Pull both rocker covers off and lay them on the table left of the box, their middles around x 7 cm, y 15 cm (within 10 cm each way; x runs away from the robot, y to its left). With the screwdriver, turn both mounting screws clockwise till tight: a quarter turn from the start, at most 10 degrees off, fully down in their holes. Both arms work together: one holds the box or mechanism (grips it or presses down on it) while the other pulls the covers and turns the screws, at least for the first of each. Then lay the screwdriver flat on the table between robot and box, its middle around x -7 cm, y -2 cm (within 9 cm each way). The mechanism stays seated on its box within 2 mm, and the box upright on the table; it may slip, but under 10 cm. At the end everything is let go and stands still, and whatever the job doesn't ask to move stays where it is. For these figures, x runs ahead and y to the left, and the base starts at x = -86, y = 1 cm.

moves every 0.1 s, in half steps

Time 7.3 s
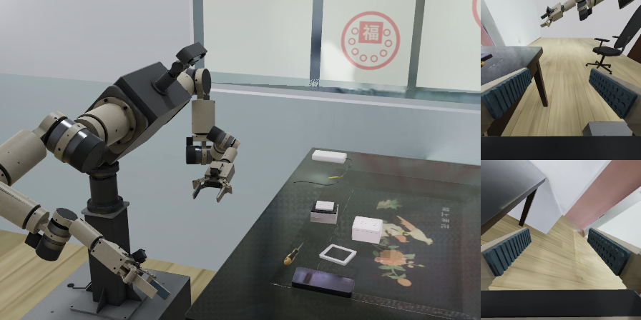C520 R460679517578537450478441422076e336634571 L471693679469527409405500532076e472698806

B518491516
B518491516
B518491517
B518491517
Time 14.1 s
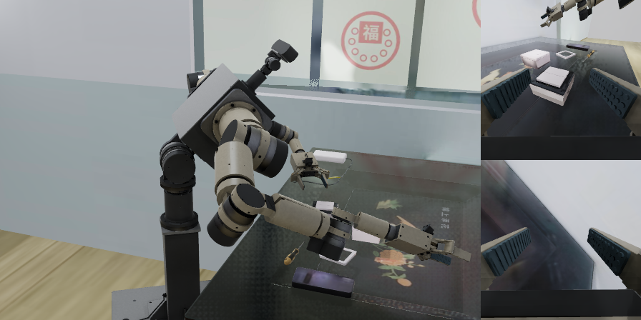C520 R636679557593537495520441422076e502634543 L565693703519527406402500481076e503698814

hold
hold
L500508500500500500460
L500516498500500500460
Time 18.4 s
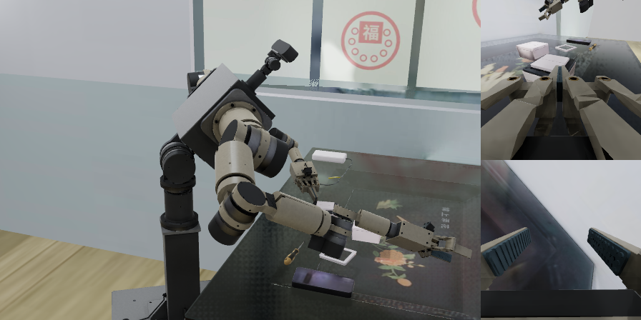C520 R637676558593537497521441422076e503631543 L565702702519527406402500481000e500699814

R520456533500490498500e521454496 L500504500
R523448548500486500500e529442498 L500504502
R525444566502482502500e538430502 L500504502
R526444583501480504500e547420508 L500504502
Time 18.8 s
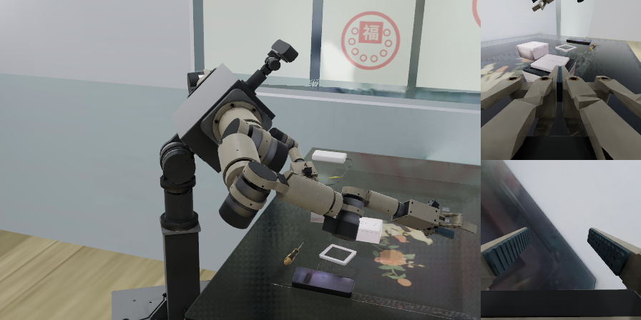C520 R642664571592537509531442424076e510617543 L565702702519527406402500481000e500699813

R525446603500478508500e556412516 L500504500
R521454625501474513500e564410526 L500504500
R512470641501472516500e570410539 L500504502
R501480653498472518500e575410550 L500506502
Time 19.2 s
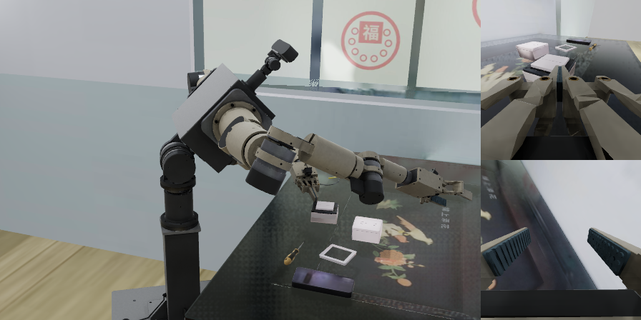C520 R645656600584547527551448432076e524598550 L565702702519527406402500481000e500699813

R486500667497472524500e581414564 L500506502
R471518672496472530500e582418576 L500504502
R454534674494474531500e584428587 L500504500
R435552666491476533500e583442595 L500504500
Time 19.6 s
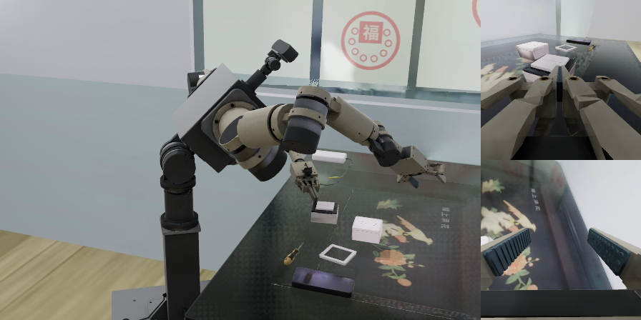C520 R637661637564565541574461446076e542581567 L565702702519527406402500481000e500699813

R418564659488476536500e581454601 L500504502
R404570646484478536500e576464608 L500504502
R394576629483482535500e569474612 L498506502
R385576611483484535500e560486613 L498506502
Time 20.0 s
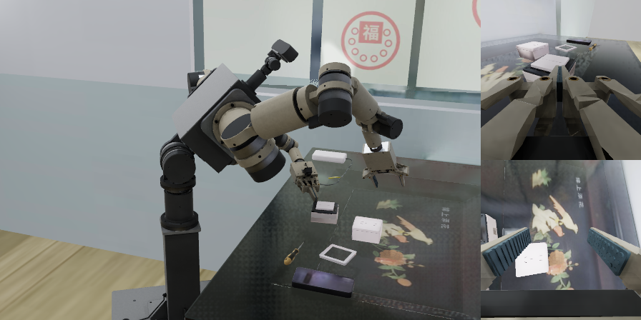C520 R615677667536584540590479462076e557574591 L565702702519527406402500481000e500699813

R380574596481486531500e550494613 L500504500
R382570578480488527500e543500609 L500504500
R385564560479490524500e535508599 L500504502
R392556547479490520500e526512591 L500504502
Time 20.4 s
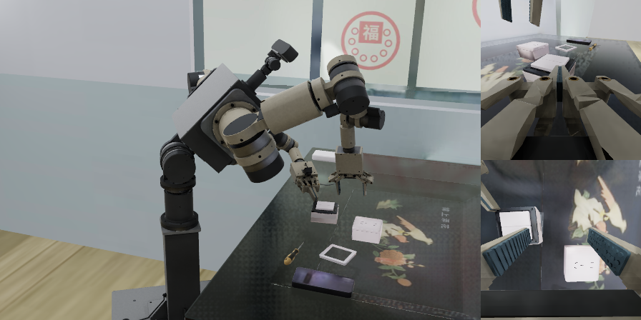C520 R592690682517594529595492470076e566573611 L565702702519527406402500481000e500699813

R405544535484492517500e517512577 L500506500
R419536524487494514500e511512564 L500506500
R436530515488494510500e507512553 L498504502
R453520511491496506500e504510540 L498504502
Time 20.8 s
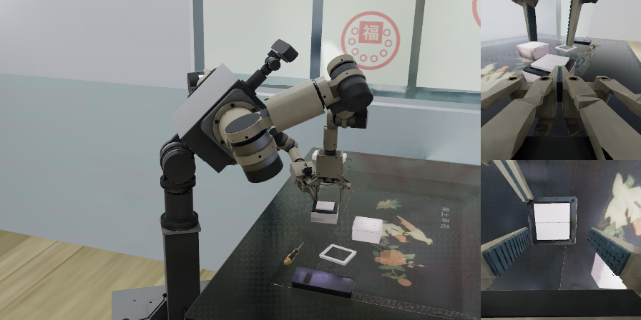C520 R574698688505598519597499476076e568576626 L565702703519527406402500481000e500699814

R474510507e502506521 L500504500
R489504502e501502506 L500506500
L500506500
L500504502
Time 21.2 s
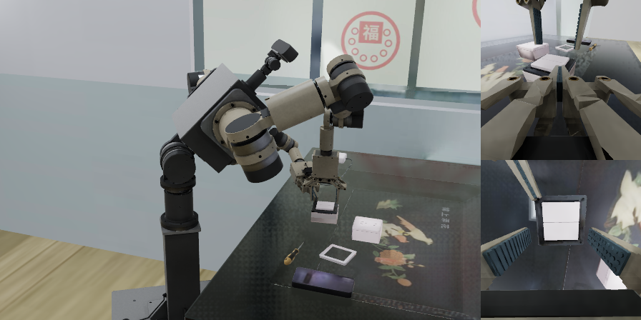C520 R570700688504598517597500477076e569576629 L565702703519527406402500481000e500699814

L500504502
L500504500
L498504500
L498506502
L500506502
L500504500
L500504500
L500504502
L500506502
L500506500
L498504500
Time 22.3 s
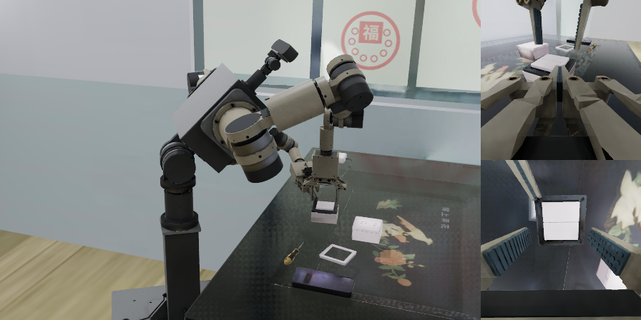C520 R570700688504598517597500477076e569576629 L565702703519527406402500481000e500699814

R502510498500498502493 L498504502
R504518499500498502493 L500504502
R502518498500498500494 L500506500
R500518498 L500506500
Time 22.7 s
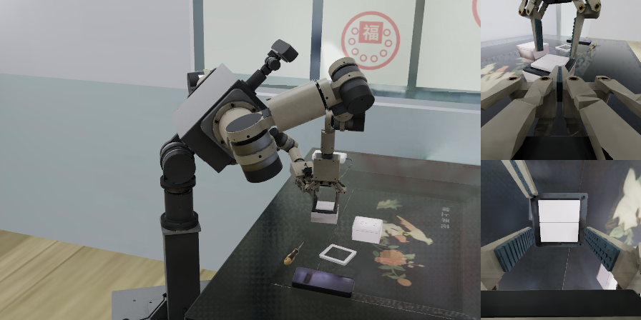C520 R571702688504598517598500478070e570578629 L565702703519527406402500481000e500699814

R500516498 L500504500
R500510498 L498504502
R500506500 L498506502
R500504500 L500506500
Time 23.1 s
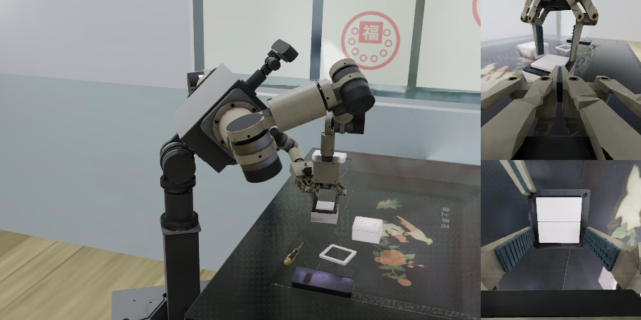C520 R571704688504598517598500478070e571579630 L565702703519527406402500481000e500699814

R500504498500500500479 L500504500
R500502498500500500479 L500504500
R498502500500500502486 L500506502
R500502500500500502492 L498506502
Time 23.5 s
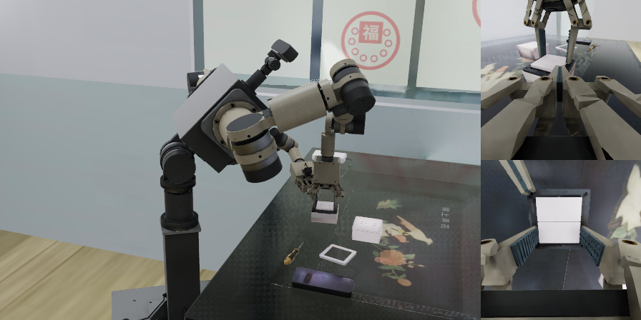C520 R571704688503598517598500478057e571579630 L565702703519527406402500481000e500699814

R500502500500500500492 L498504500
R498502500500500500492 L500504500
R500494500 L500504502
R500486500 L500506502
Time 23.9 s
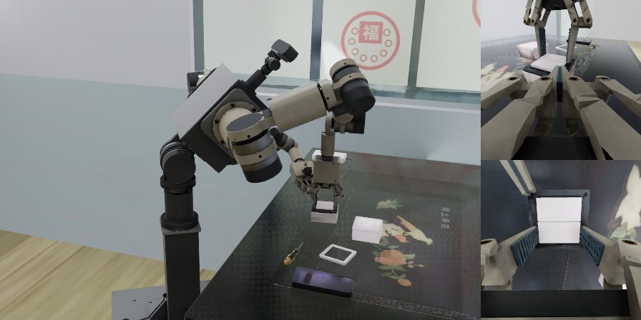C520 R571703688504598517598500478057e571579630 L565702703519527406402500481000e500699814

R500478500 L500506500
R500474500 L500506500
R500478502 L498506502
R500490502 L498504502
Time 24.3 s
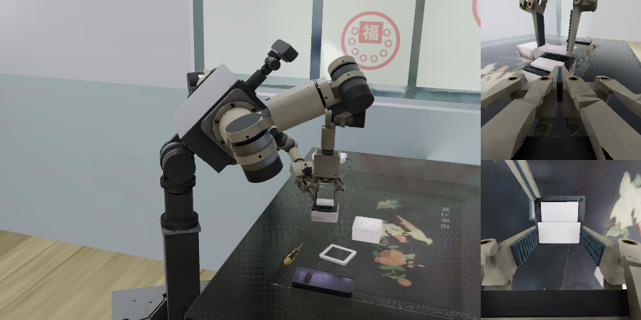C520 R571699688504598517598500478057e569577627 L565702703519527406402500480000e500699814

L500504500
L500506500
L500506502
L498504502
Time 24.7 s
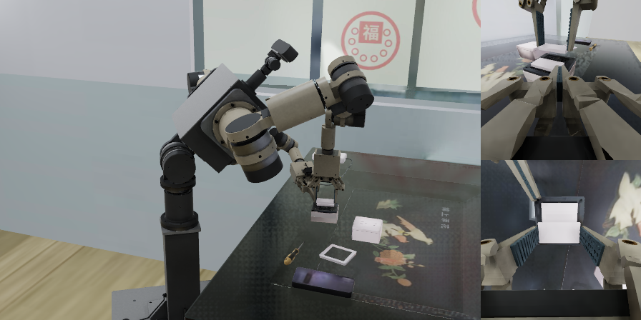C520 R571699688504598517598500478057e569577627 L565702703519527406402500481000e500699814

L498504500
L500506500
L500506500
L500504502
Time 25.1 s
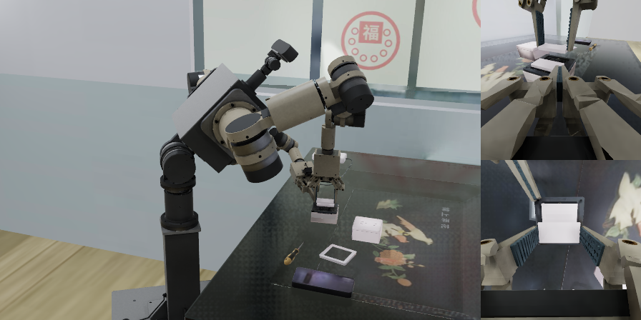C520 R571698688504598517598500478057e569577627 L565702703519527406402500481000e500699814

L500504502
L500506500
L500506500
L500504502
L500504502
R509502508500508500490 L500504500
R517500518500516500490 L500506500
R516500520500516500490 L498506502
R516502520500516500490 L498504502
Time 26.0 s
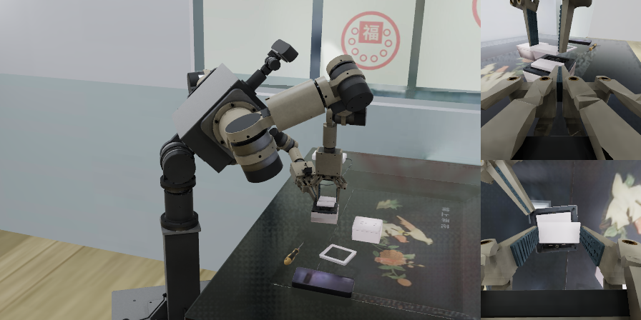C520 R574698692506598517595500468057e569577631 L565702703519527406402500481000e500699814

R517504518500518500490 L500504500
R517504518500520500490 L500506500
R518504520500520500490 L500506502
R512504513498512502490 L498504502
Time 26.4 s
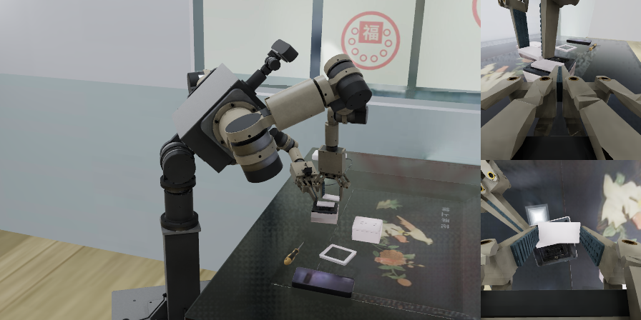C520 R578699696508598516589500455057e568577636 L565702703519527406402500481000e500699814

R512506513498512502490 L498504500
R516508520500518500490 L500506500
R516508520500520500490 L500506500
R512506513500514500490 L500504502
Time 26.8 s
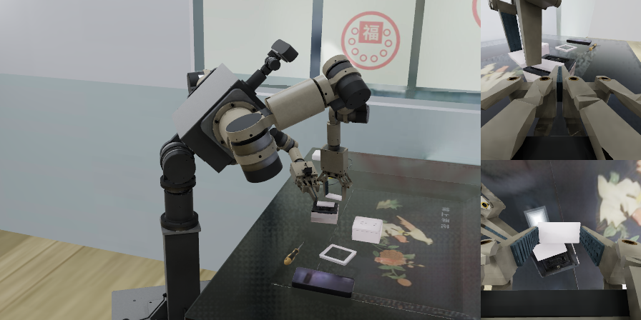C520 R581700700510599514583500444057e568579640 L565702703519527406402500481000e500699814

R512508513500512500490 L500504502
R515508517500518500490 L500504500
R517510518500518500490 L498504500
R513508515500514500490 L498506502
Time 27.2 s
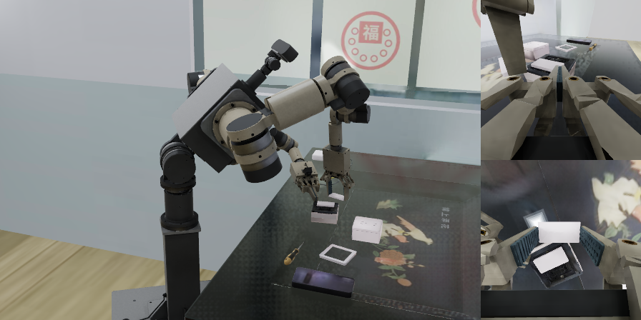C520 R584701703511598513575500434057e567580645 L565702703519527406402500481000e500699814

R511510515500514500490 L500506502
R515512517500516500490 L500504500
R517512518500518500490 L500504500
R515512517500518500490 L500506500
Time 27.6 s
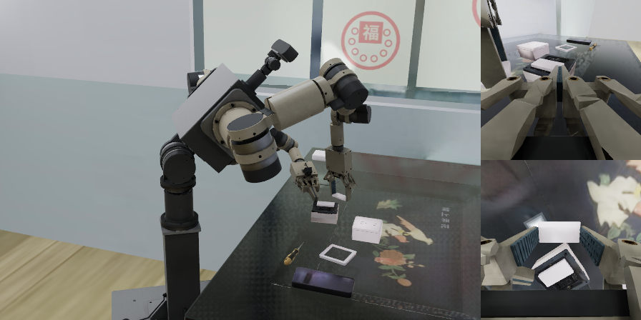C520 R588703707513598512566500425057e567583650 L565702703519527406402500481000e500699814

R515512517500516502490 L498506502
R515514517500516502490 L498504502
R515516517500516500490 L500504500
R515514517500516500490 L500506500
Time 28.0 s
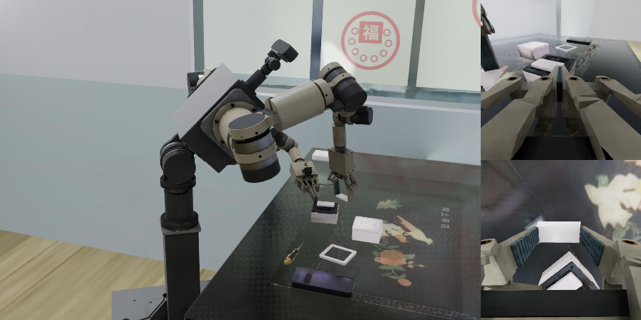C520 R591706711514598510556500417057e567586654 L565702703519527406402500481000e500699814

R510510512500510500490 L498506502
R508514510500506500490 L498504502
R512518513500510500490 L500504500
R513518515500510500490 L500506500
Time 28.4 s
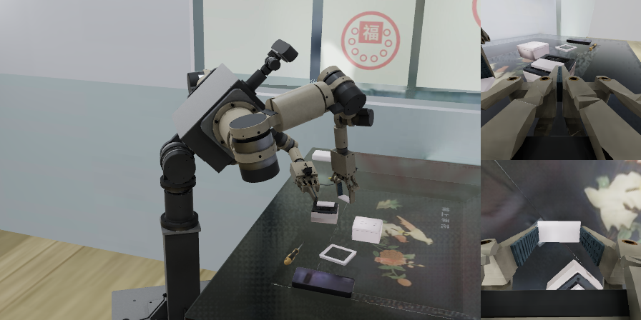C520 R594708714515598509550500414057e567590658 L565702703519527406402500481000e500699814

R513518517500508500490 L500506500
R513520517500510500490 L500504500
R511518515500510502490 L498504502
R507516508 L498506502
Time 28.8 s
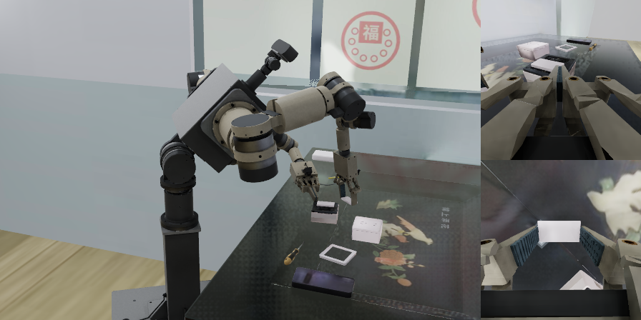C520 R597712717515598508545501411057e568595662 L565702703519527406402501481000e500699814

R503516505 L500506500
R502514502 L500504500
R500512500 L500504502
R498508500500500500514 L500506502
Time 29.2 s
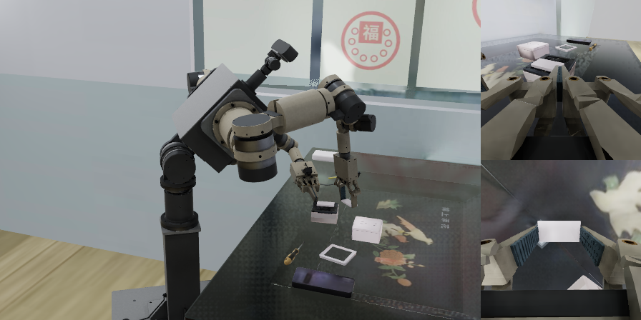C520 R597714718515599508545501411058e568597662 L565702703519527406402500481000e500699814

R498504500500500500513 L498506500
R500502498500500500509 L498504500
L500504502
L500506502
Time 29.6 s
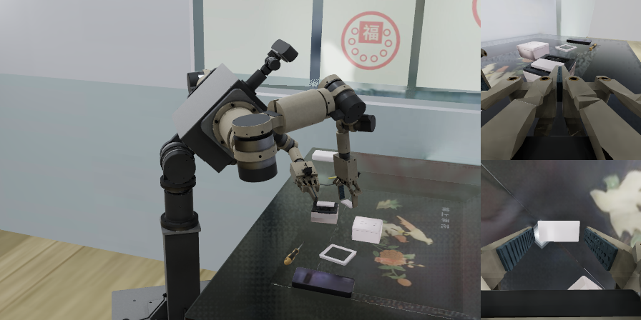C520 R597714718515598508545501411068e568596662 L565702703519527406402500481000e500699814

L500506500
L500504500
R500490500 L498504500
R500478500 L498506500
R500486502 L500506502
R500486502 L500504502
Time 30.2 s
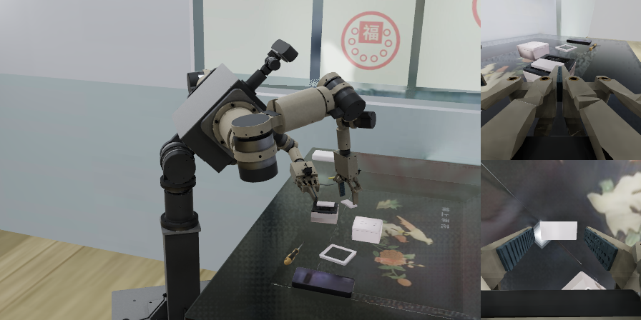C520 R597711718515598508545501410068e568594662 L565702703519527406402500481000e500699814

R498478500 L500504500
R500476500 L500506500
R500474500e504492491 L500506502
R500474500 L498504502
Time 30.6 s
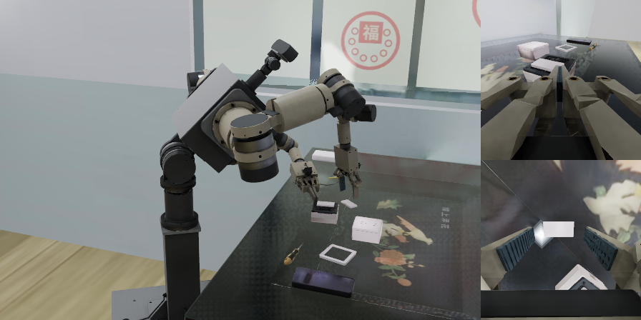C520 R597705718515598508545500411068e567591660 L565702703519527406402500481000e500699814

R500476502 L498504500
R500476502 L500506500
R500484502 L500506500
R500496500 L500504502
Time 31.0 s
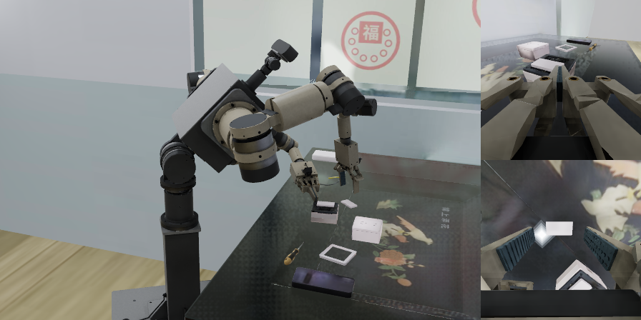C520 R597701718515598508545500411068e566589659 L565702703519527406402500481000e500699814

L498504502
L498506500
L500506500
L500504500
L498504500
L498506502
L500506502
L500504500
L500504500
L500506500
L498506502
L498504502
L500504500
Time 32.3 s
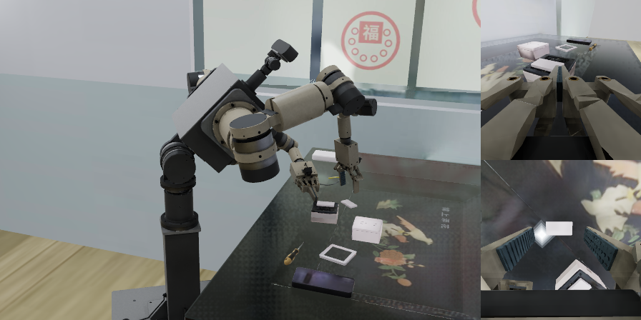C520 R597700718515598508545501411068e567589658 L565702703519527406402500480000e500699814

L500506500
L498506500
L500504502
R495504493498496500500e503500496 L500504502
R486506470496482501500e508492481 L498506500
R474506448493464503500e515484458 L500506500
R461504433493450505500e519478441 L500504500
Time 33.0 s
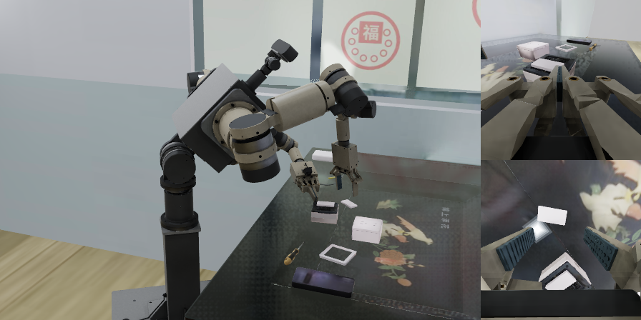C520 R593701709513599507563498422068e569586652 L565702703519527406402500480000e500699814

R445498431495440505500e517474428 L498504500
R436488437500436502500e515474421 L498506502
R431482451505436503500e511476420 L500506502
R432478463508442502500e505480429 L500504500
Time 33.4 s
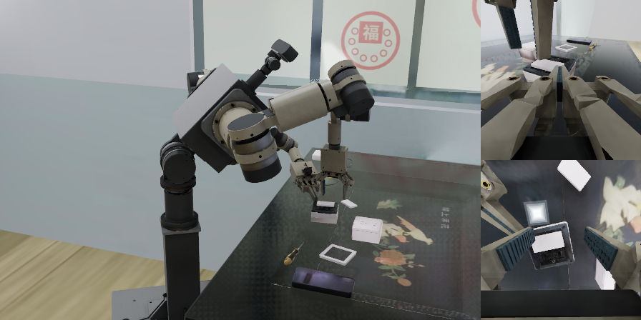C520 R578698697506599513593499462068e571581636 L565702703519527406402500480000e500699814

R446478474508456500500e502484443 L500504500
R468486487504474499500e501492467 L500506500
R489496496502492500500e500498490 L498506500
L498504502
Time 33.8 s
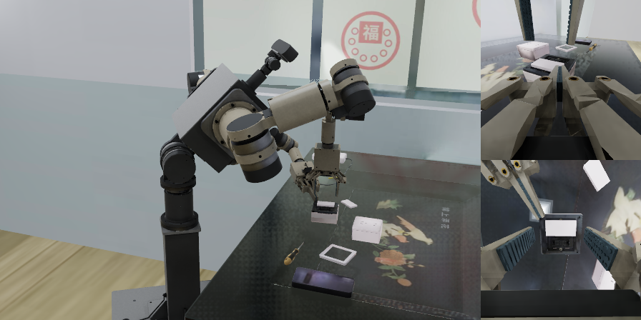C520 R572696695504598517598500478068e571579629 L565702703519527406402500481000e500699814

L500504502
L500506500
L500506500
L498504500
L498504502
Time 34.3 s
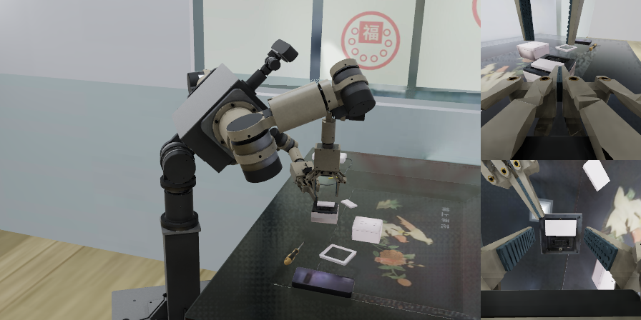C520 R572696695504598517598500478068e571579629 L565702703519527406402500480000e500699814

L500506502
L500506500
L500504500
L500504500
L500506500
L498506502
L498504502
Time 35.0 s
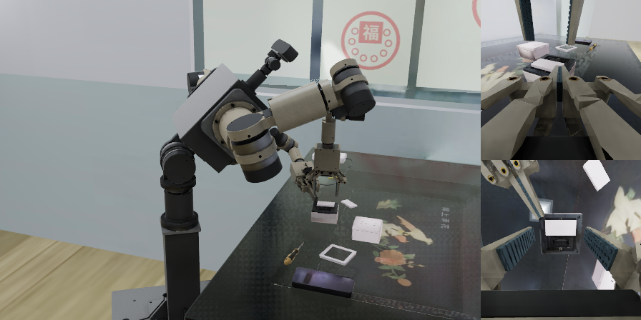C520 R572696695504598517598500478068e571579629 L565702703519527406402500480000e500699814

L500504500
L500506500
L500506502
L498504502
R502514500 L498504500
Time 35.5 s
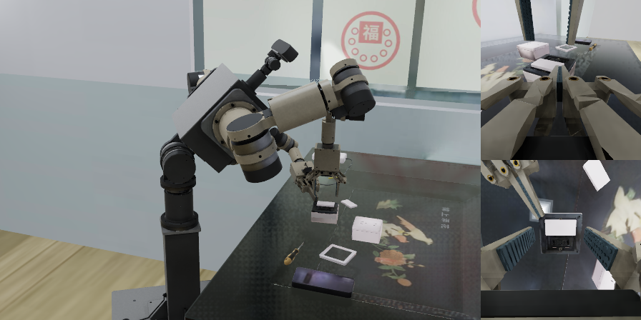C520 R572696694504598517598500478068e571579629 L565702703519527406402501481000e500699814

R502524498 L500506500
R500524498 L500506500
R500522500 L498504500
R500522500 L498504502
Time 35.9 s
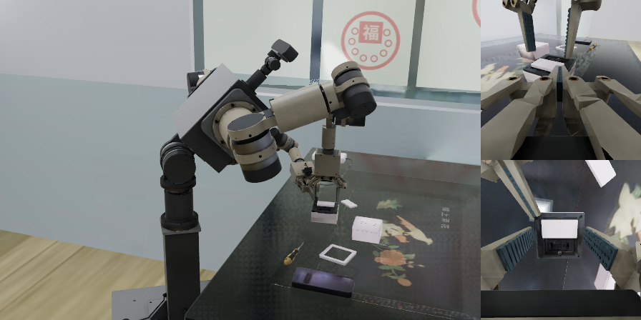C520 R572701695504598517598500478068e573581631 L565702703519527406402501480000e500699814

R500518498 L500506502
R500516498 L500506500
R500514500 L500504500
R500510500 L500504502
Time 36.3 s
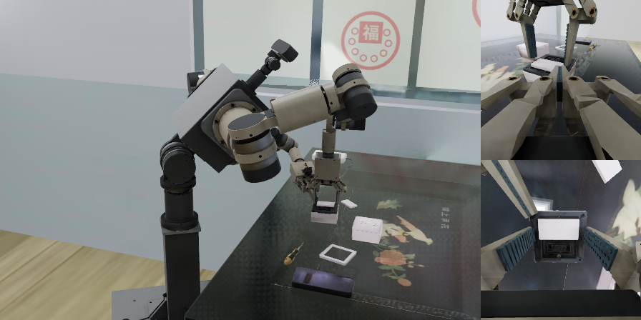C520 R573704694504598517598500478068e573583632 L565702703519527406402500481000e500699814

R500506500 L500506502
R498504500 L500506500
R498504500498500500481 L498504500
R500502500498500500481 L498504502
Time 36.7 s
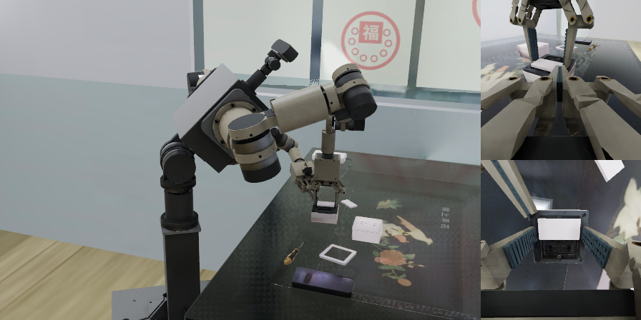C520 R572704694504599517598500478060e573583633 L565702703519527406402501480000e500699814

R500502500500500500486 L500506502
R500502500500500500492 L500506500
R500502500500500500493 L498504500
R500502500500500500492 L498504500
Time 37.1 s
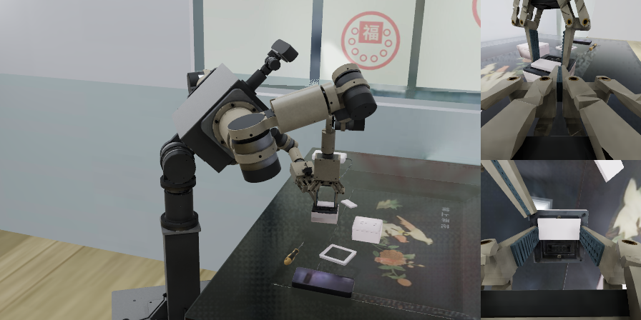C520 R572704694504599517598500478057e573583633 L565702703519527406402501480000e500699814

R500494500 L500506500
R500486500 L500506500
R500478500 L498504502
R500474500 L498504502
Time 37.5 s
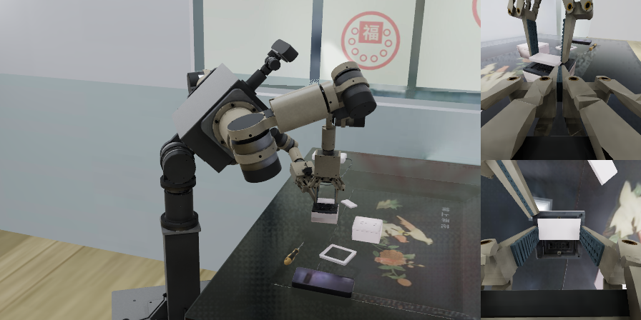C520 R573701694504599517598500478057e572581632 L565702703519527406402501480000e500699814

R500478502 L500506500
R500492502 L500506500
L498504500
L498504502
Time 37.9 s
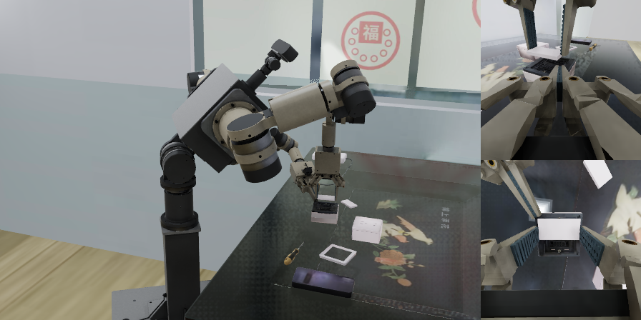C520 R573698694504599517598500478057e572580631 L565702703519527406402501480000e500699814

L500506502
L500506500
L500504500
L500504500
L500506502
L498506502
L498504500
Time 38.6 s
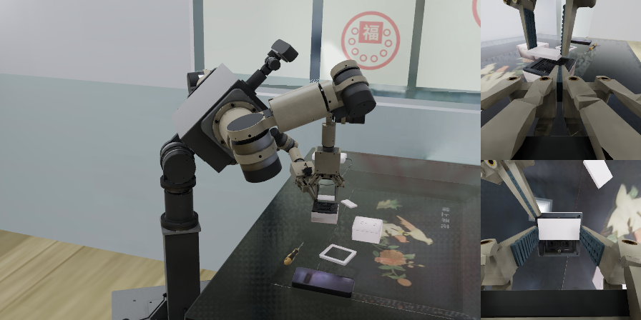C520 R573698694504599517598500478057e572580631 L565702703519527406402500480000e500699814

L500504500
L500506500
L500506500
R509498506500510500490 L500504502
R520496512500522500490 L498504502
R518496512500522500490 L498506500
